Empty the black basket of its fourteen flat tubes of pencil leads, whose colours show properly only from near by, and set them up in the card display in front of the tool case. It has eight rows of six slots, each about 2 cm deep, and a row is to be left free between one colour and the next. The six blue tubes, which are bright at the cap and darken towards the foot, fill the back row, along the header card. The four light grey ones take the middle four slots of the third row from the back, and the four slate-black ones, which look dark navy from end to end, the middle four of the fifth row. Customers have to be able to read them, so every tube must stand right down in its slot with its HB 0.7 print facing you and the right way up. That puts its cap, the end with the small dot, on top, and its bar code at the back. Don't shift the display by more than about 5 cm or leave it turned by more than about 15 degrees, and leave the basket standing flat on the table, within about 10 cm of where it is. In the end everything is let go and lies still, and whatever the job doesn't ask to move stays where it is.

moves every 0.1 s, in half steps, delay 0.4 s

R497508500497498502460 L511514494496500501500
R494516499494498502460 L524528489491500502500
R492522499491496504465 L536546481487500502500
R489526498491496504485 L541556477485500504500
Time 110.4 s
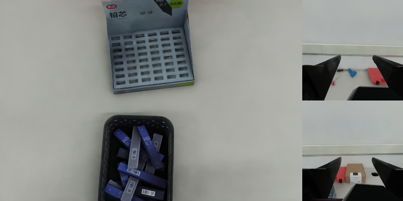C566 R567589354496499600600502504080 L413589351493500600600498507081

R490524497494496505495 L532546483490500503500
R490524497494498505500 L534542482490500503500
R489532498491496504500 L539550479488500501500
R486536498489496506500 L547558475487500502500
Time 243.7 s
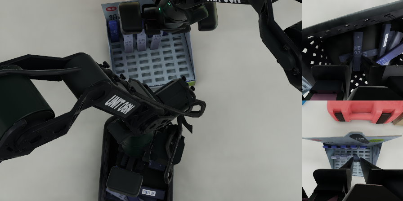C566 R506682373484593533598512516017 L493707309497600495472495404018

hold
R488506501499500488490 L500482500
R474510502498500474490 L499462498
R480508503500500480490 L501440502
R490506503 L500430503
R498508504 L498442501
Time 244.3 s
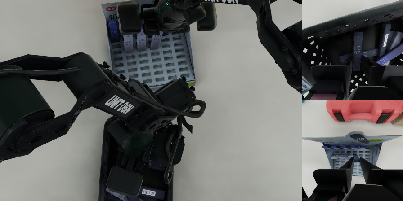C566 R506683373485593533598510516017 L493706309498600496472495404018

R498506501 L500446513507490500490
R499506498 L493444525512478503490
R499504498500500500514 L495454531518470501490
R499502498500500500507 L496470528520468500490
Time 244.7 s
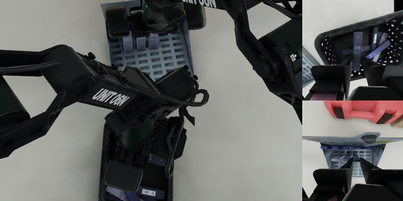C566 R503685373495595532599500516017 L493695309497600495472495404018

R500502500500500500505 L496482525520468500490
L497484527520468500490
R502490499 L496486525520468497490
R502482496 L497486522520470497490
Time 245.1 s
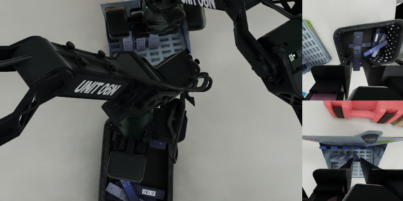C566 R503686373495595532599500516022 L492686313496600504486503401018

R500464487497500502500 L498486524522470496490
R499452478495500506500 L498488524521470495490
R498450464484504515509 L498488524521468492490
R498460457474506522509 L495490521521470492490
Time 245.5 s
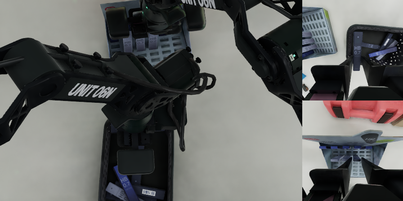C566 R503685373495595532599500516024 L491683318494598517508517402018

R499466456471506524506 L497490520521470492490
R497470455469504525500 L497490520521470492490
R495472459469504523500 L498488521522470489490
R495476459468504521500 L497490520522472489490
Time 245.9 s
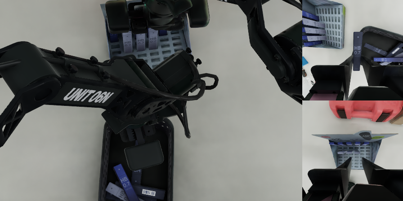C566 R503676368489596525599507514029 L491681323492595530529531409018

R497476465468504521500 L499490518523472488490
R497480462467504522500 L498490517522472486490
R498480467465506521500 L499492516522474486490
R496482468465506521500 L499490516522474486490
